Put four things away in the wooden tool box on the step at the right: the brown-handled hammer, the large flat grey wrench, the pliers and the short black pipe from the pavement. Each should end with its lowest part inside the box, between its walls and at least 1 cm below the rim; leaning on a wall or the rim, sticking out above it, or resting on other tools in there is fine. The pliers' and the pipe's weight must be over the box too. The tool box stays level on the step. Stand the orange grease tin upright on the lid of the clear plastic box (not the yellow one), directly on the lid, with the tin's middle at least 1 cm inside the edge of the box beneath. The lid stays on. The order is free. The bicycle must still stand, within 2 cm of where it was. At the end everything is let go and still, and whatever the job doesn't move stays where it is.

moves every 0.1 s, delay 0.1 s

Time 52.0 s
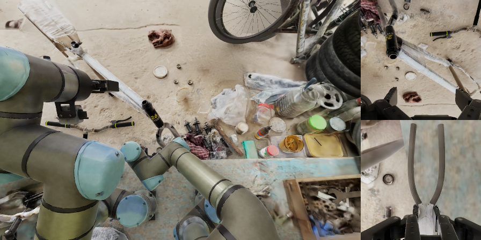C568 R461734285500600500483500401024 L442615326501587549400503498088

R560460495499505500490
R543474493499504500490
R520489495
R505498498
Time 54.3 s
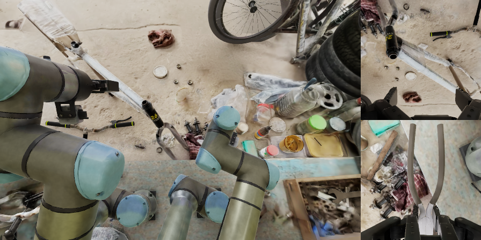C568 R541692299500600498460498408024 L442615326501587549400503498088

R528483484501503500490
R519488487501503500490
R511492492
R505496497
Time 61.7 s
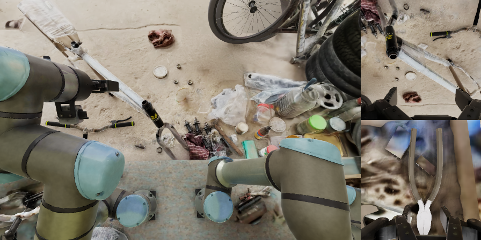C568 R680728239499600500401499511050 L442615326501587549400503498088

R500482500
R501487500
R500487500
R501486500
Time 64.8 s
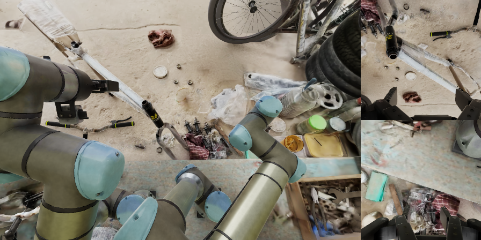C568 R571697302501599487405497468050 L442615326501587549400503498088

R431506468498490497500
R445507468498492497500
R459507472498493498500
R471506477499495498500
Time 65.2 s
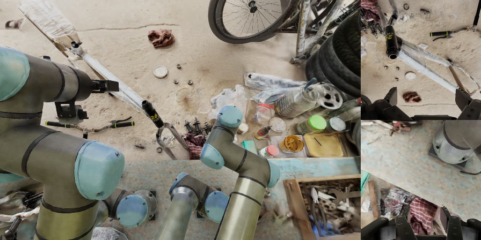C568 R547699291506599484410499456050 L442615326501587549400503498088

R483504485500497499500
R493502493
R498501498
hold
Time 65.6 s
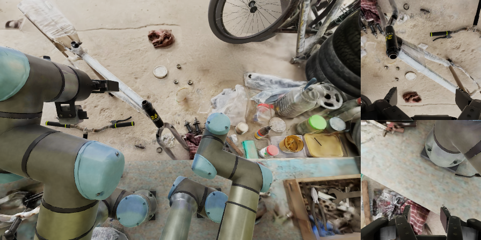C568 R541700287508598484412500453050 L442615326501587549400503498088

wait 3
R499500500499499500500
R496498501498497500500
R492495503496494499500
R488491506495491498500
R483490509493488497500
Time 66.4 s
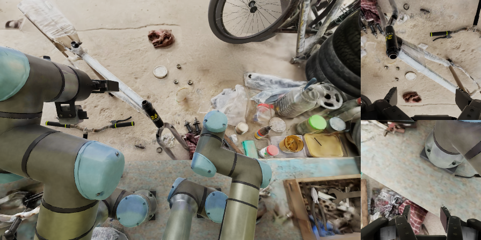C568 R539699287510598481414499449050 L442615326501587549400503498088

R478488511492485496500
R473488513492483495500
R467488514492481493500
R460490515492479492500
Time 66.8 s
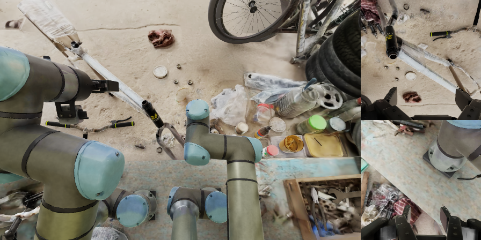C568 R530695291519595475425497434050 L442615326501587549400503498088

R453492514492477490500
R447494512493476489500
R441497509494475488500
R436501504495475487500
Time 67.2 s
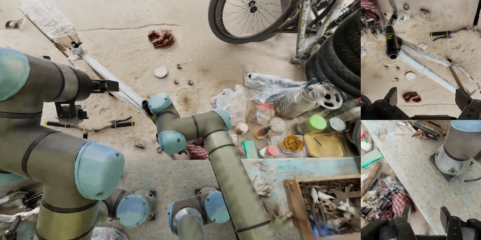C568 R513692296538589474447497415050 L442615326501587549400503498088

R433504499497475487500
R431507492498476488500
R432509487499476489500
R435511481500478489500
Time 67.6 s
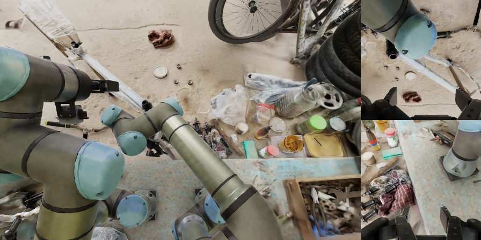C568 R489694295558580485475500403050 L442615326501587549400503498088

R441511478502480490500
R449511477502483492500
R459511479502486494500
R469509483502489495500
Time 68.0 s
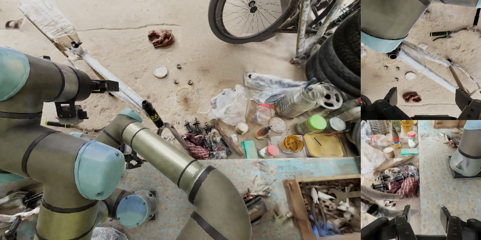C568 R468698287568573502500502400050 L442615326501587549400503498088

R481506489501493497500
R491502496500497499500
R498500500
hold
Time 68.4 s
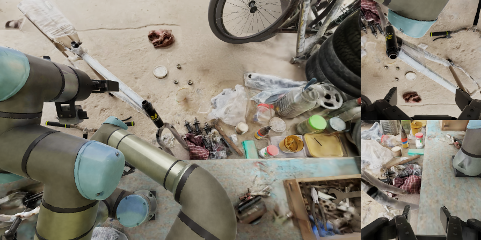C568 R461700284571570508508503400050 L442615326501587549400503498088

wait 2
R496504503
R487516512500501499500
R475535525500503499500
R466554537500504499500
R461572545499505499500
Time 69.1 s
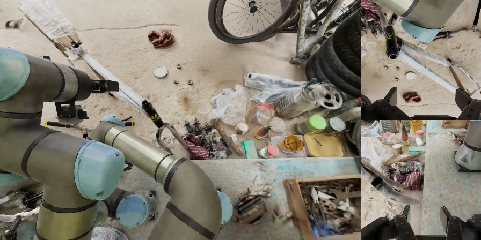C568 R456708289571570506506503400050 L442615326501587549400503498088

R461586549499505498500
R465598550498505498500
R473603546499505498500
R481602541499505498500
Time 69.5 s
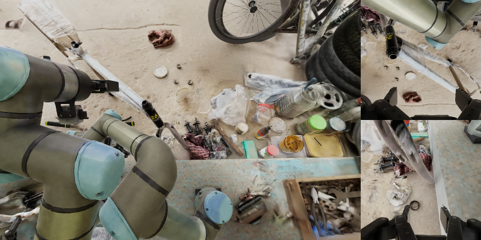C568 R443739307573568501500501400050 L442615326501587549400503498088

R489592532499505498500
R495575524499504499500
R498548514
R500522506
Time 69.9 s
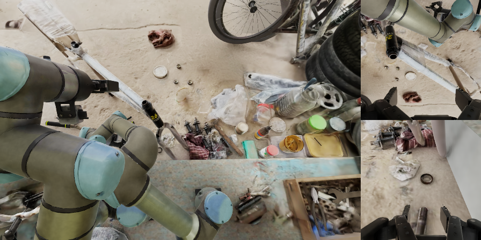C568 R439770318574567496494500400050 L442615326501587549400503498088

R500506501
hold
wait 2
R502504500
R503507499
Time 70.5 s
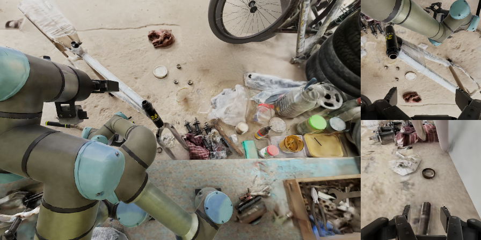C568 R439773319574567495494500400050 L442615326501587549400503498088

R505509499
R504508499500501500500
R504507500
R502504500
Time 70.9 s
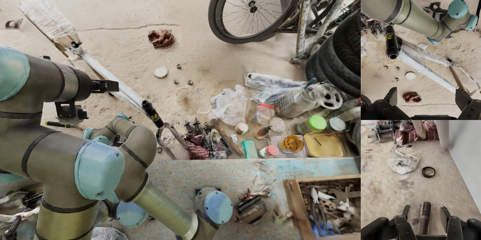C568 R440776318574567495493500400050 L442615326501587549400503498088

R502504500
R502505499
R502506499
R502505500
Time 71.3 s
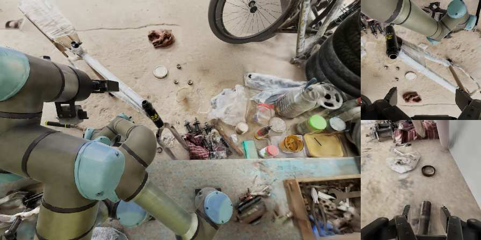C568 R441778318574567495493500400050 L442615326501587549400503498088

R501505500
R502505500
R501504500
R501503500
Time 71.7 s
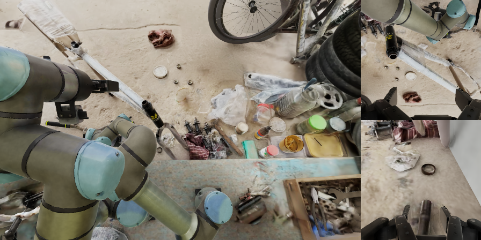C568 R441779318574567495493500400050 L442615326501587549400503498088

R501503500
R501503501
R501503500
R501503500
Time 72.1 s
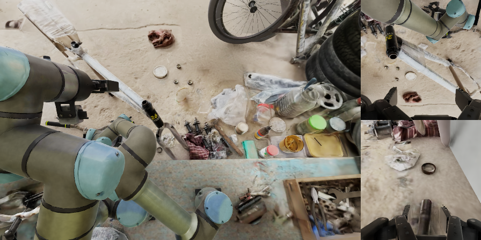C568 R442780318574567495493500400050 L442615326501587549400503498088

R501503500
R501504500
R502504500
R502503500
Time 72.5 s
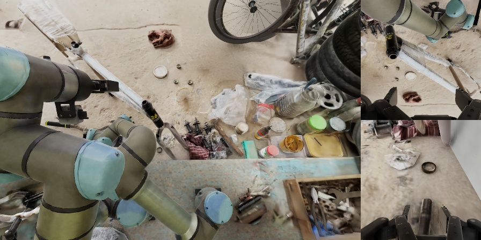C568 R442781318574567495493500400050 L442615326501587549400503498088

R501503500
R501503500
R501502500
hold
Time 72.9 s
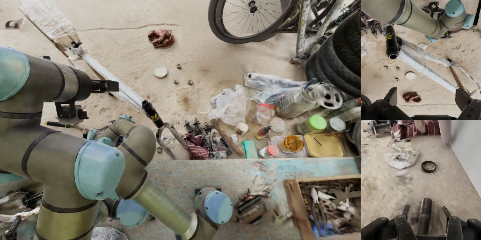C568 R442782318574567495493500400050 L442615326501587549400503498088

hold
hold
R500500500500500500460
R500500500500500500460
R500500500500500500460
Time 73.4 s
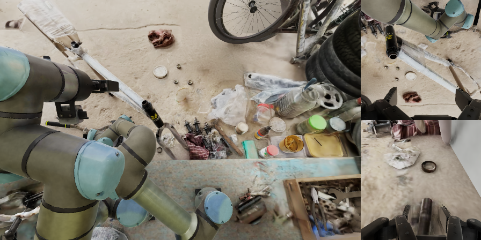C568 R442782318574567495493500400042 L442615326501587549400503498088

R500500500500500500466
R500500500500500500480
R500500500500500500481
R500500500500500500481
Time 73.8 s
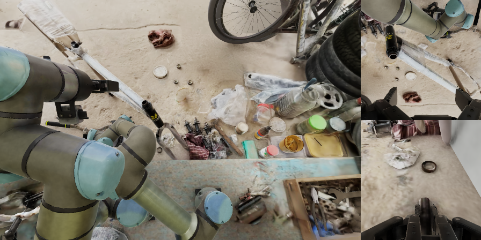C568 R442782318574567495493500400018 L442615326501587549400503498088

R500500500500500500481
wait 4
R498495499
R496489497
R494484496
R492482497
R492482497
R492482497
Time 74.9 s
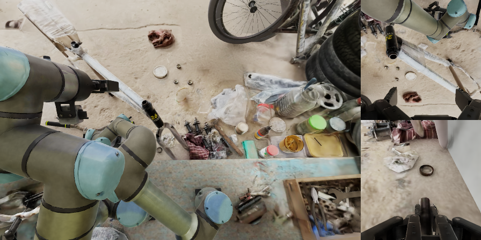C568 R441778317574567495493500400018 L442615326501587549400503498088

R494486498
R496492500
R498496500
R498497500
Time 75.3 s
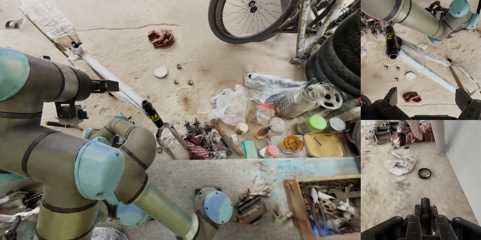C568 R440774316574567495493500400018 L442615326501587549400503498088

R498498500
R498498500
R499498500
hold
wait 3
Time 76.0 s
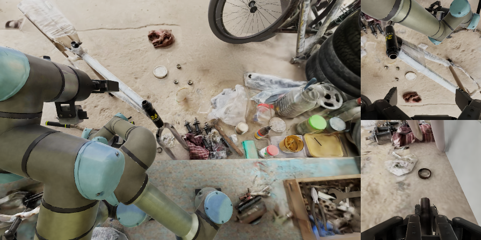C568 R439773316574567495493500400018 L442615326501587549400503498088

R499493499
R497472493
R496443485500499502490
R496416475499499504490
R501399466499498506490
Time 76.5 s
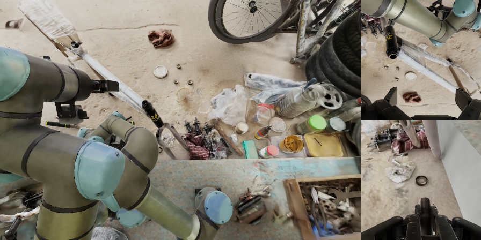C568 R438761313573568495493500400018 L442615326501587549400503498088

R508389457499498506490
R518388450500497506490
R525393446499498505490
R531406446499498505490
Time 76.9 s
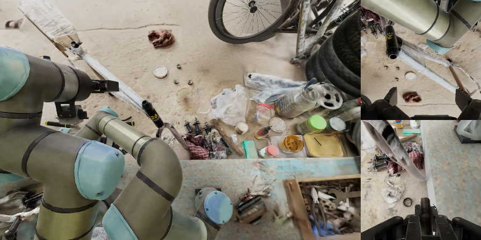C568 R441721297568573497496499400018 L442615326501587549400503498088

R531423451499498505490
R529442461499498504490
R519465475
R509485489
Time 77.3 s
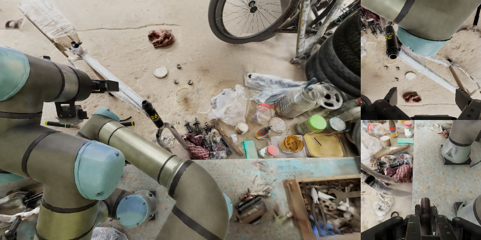C568 R452694281564577497499498400018 L442615326501587549400503498088

R502497497
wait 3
R504500503
R513499511499501501490
R528497523499503503490
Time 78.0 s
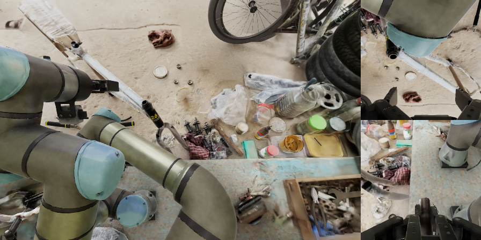C568 R454692279563577497499497400018 L442615326501587549400503498088

R544495533498505504490
R559495538498506505490
R572496539498507505490
R583498536498508506490
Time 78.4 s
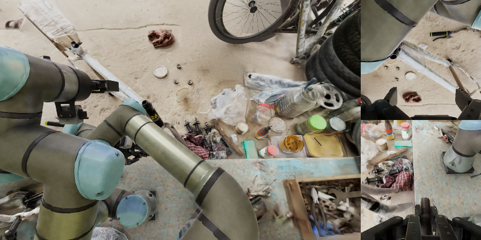C568 R471691290559580491493494400018 L442615326501587549400503498088

R591501529499509506490
R596504519499509506490
R596508508500509505490
R594511497500509504490
